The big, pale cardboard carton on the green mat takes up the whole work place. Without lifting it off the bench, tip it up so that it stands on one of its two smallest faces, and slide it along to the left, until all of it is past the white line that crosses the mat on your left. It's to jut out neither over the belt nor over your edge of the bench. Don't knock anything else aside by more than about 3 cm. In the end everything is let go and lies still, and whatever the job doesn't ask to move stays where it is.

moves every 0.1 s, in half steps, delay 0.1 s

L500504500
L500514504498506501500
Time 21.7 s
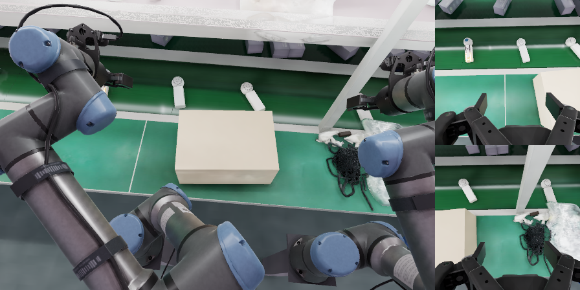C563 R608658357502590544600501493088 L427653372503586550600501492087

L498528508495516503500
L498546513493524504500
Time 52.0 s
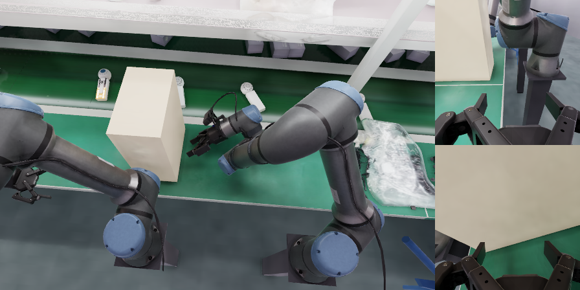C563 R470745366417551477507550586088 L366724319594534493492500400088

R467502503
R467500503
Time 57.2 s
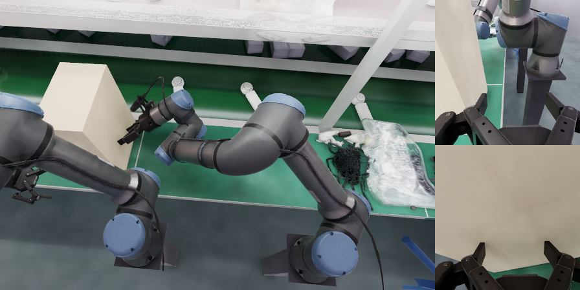C563 R407730371417551477507550586088 L366724319594534493492500400088

R502508496
R507512496
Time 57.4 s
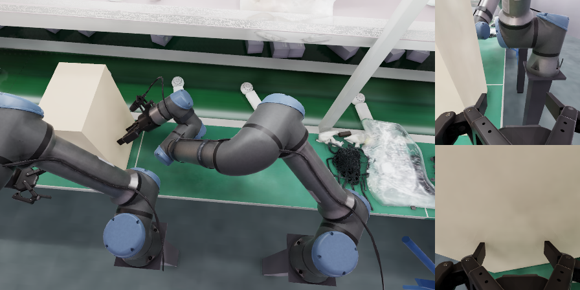C563 R407731370417551477507550586088 L366724319594534493492500400088

R514514497
R521514497
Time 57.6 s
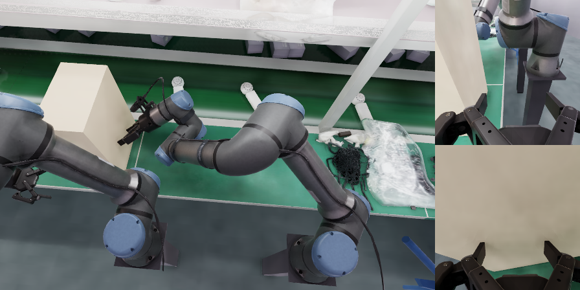C563 R408732370417551477507550586088 L366724319594534493492500400088

R527504499
R527492499
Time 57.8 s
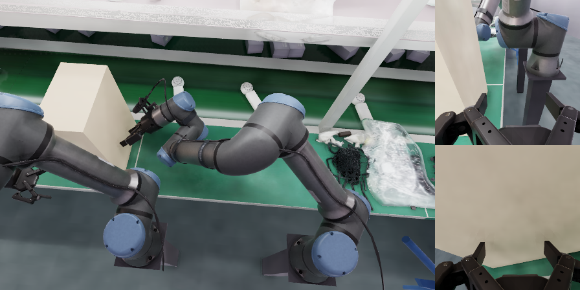C563 R410734370417551477507550586088 L366724319594534493492500400088

R526484497
R524486498
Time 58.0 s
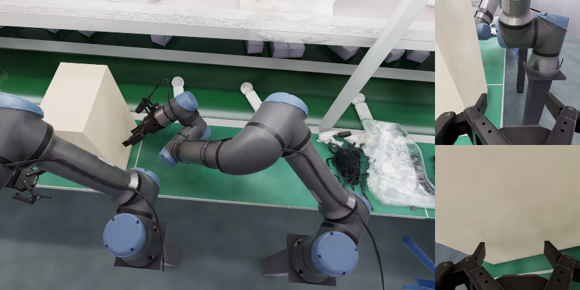C563 R413732370417551477507550586088 L366724319594534493492500400088

R521486497
R518486499
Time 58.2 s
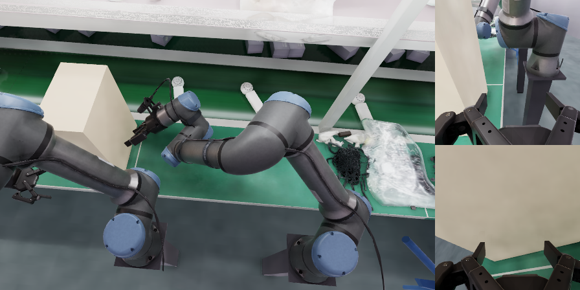C563 R415732370417551477507550586088 L366724319594534493492500400088

R513490499
R513482499
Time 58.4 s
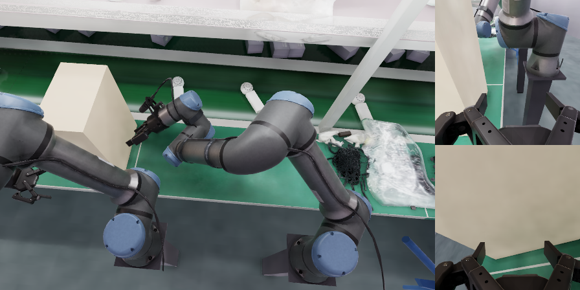C563 R416731369417551477507550586088 L366724319594534493492500400088

R515474498
R517466497
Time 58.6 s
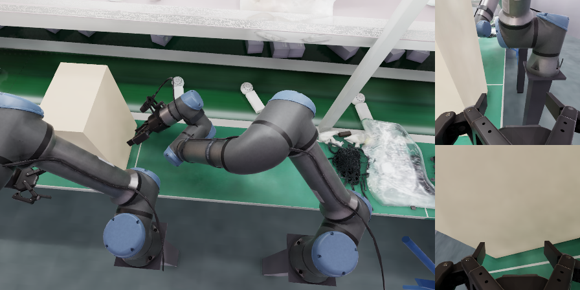C563 R417729369417551477507550586088 L366724319594534493492500400088

R517468497
R515472498
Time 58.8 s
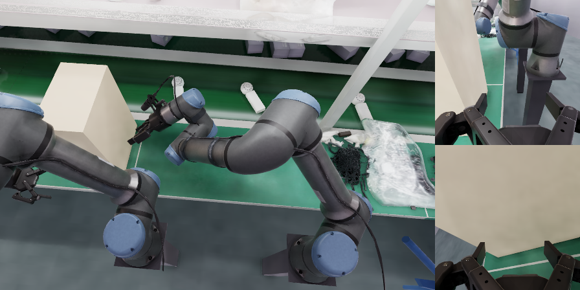C563 R419726369417551477507550586088 L366724319594534493492500400088

R511482499
R504490500
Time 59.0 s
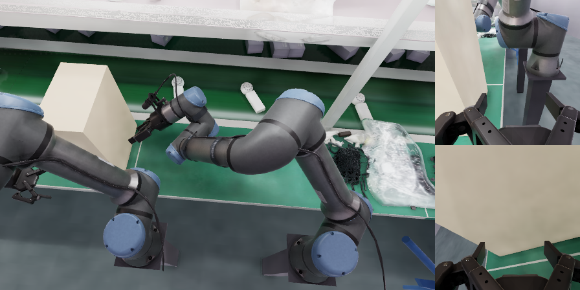C563 R420724369417551477507550586088 L366724319594534493492500400088

hold
hold
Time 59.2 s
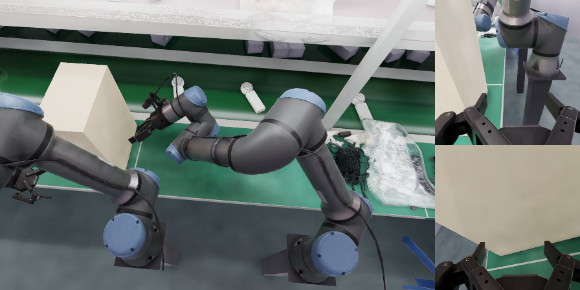C563 R420724369417551477507550586088 L366724319594534493492500400088

hold
hold
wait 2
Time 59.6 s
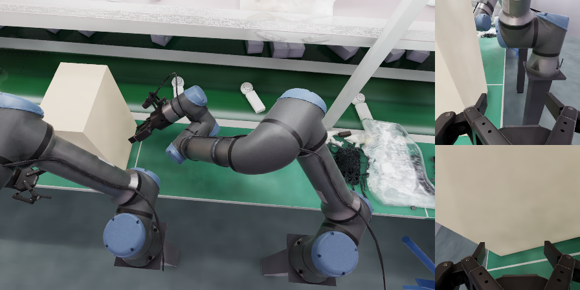C563 R420724369417551477507550586088 L366724319594534493492500400088

hold
hold
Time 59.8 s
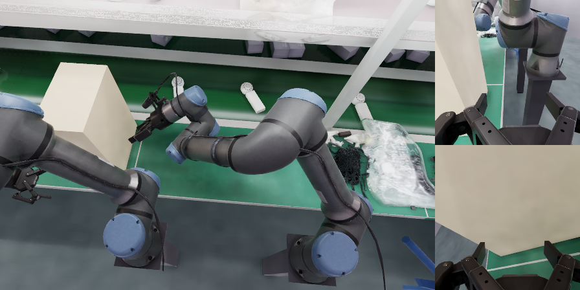C563 R420724369417551477507550586088 L366724319594534493492500400088

hold
hold
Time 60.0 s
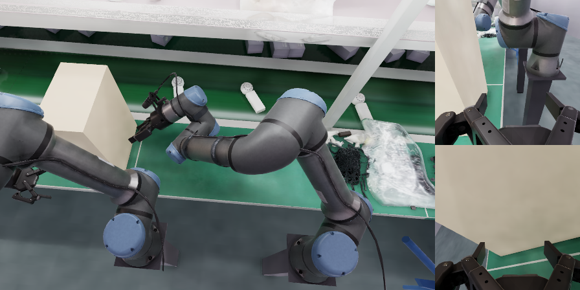C563 R420724369417551477507550586088 L366724319594534493492500400088

hold
hold
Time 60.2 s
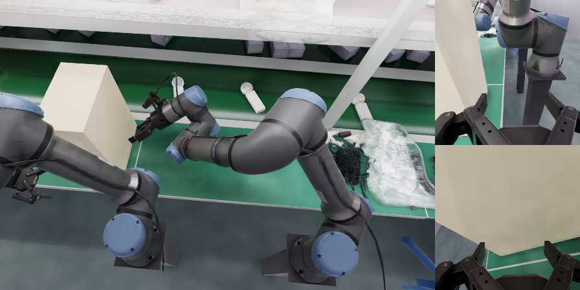C563 R420724369417551477507550586088 L366724319594534493492500400088

hold
hold
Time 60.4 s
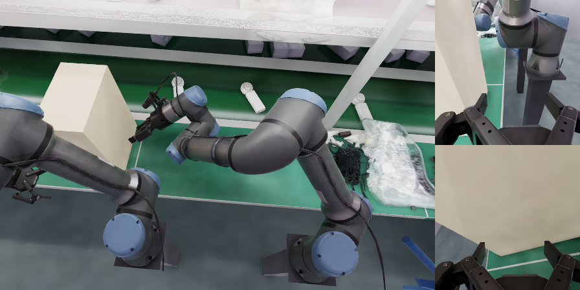C563 R420724369417551477507550586088 L366724319594534493492500400088

hold
hold
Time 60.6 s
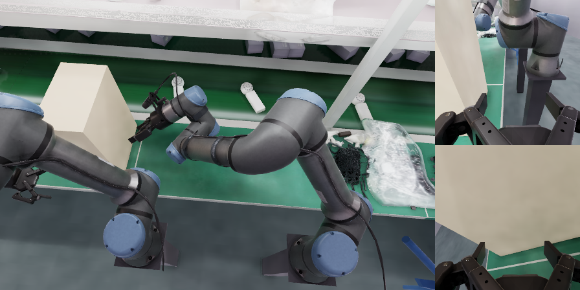C563 R420724369417551477507550586088 L366724319594534493492500400088

hold
hold
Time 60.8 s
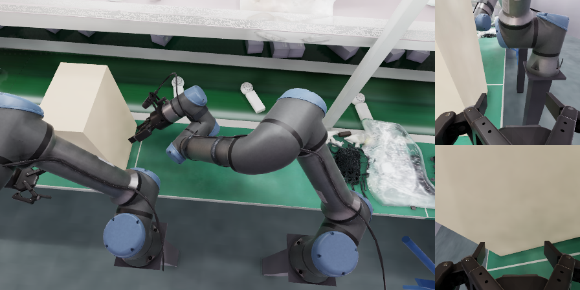C563 R420724369417551477507550586088 L366724319594534493492500400088

done
